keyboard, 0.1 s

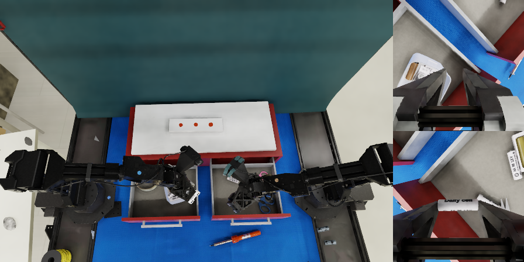R 135 890 139, -38 92 -1, 64 27 72, 48. L -33 851 164, 39 92 1, 68 -28 -68, 19. Camera 1012, 0 91 41, 100 0 0

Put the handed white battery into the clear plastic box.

R> a5 r6 w1 i1 q3 j2 x6 L> d6 r4 k1 q3 l3 x1
